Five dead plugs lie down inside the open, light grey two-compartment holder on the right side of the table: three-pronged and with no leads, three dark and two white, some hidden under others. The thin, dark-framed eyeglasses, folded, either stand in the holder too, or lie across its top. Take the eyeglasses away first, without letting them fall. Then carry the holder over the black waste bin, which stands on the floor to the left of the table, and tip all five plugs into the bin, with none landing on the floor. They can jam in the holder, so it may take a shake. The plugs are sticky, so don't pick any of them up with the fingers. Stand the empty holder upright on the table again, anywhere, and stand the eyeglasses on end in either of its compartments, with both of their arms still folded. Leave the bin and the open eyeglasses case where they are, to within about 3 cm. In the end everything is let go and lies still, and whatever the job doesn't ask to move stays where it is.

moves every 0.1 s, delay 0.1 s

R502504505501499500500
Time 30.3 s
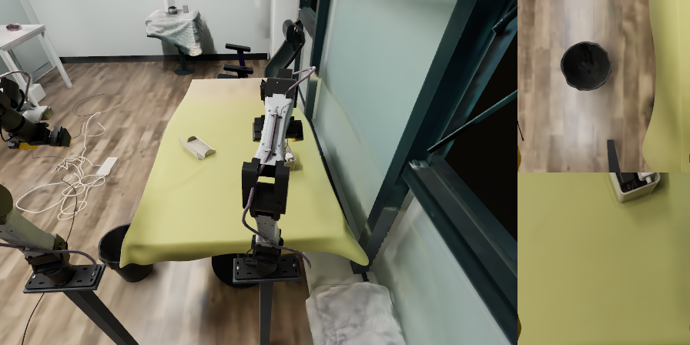C542 R515627433498587549600501502094 L338629427500588547600497504094

R504508510502498500500
R511516523505496500500
R515523533507494501500
R517530540508492502500
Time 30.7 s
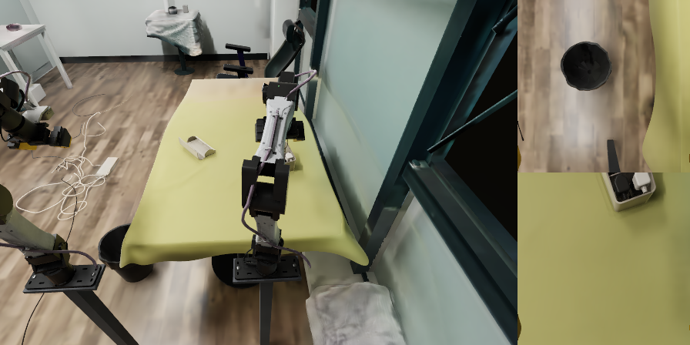C542 R518631438499585552600499503094 L338629427500588547600497504094

R515534542507489503500
R515535542508488504500
R514534542509487504500
R513533541509487504500
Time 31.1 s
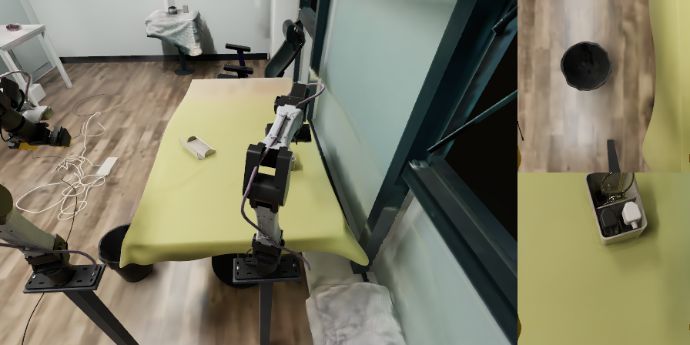C542 R526643454495580560600499509094 L338629427500588547600497504094

R512532541509487504500
R510528536508488504500
R508524531507490504500
R504515521506492503500
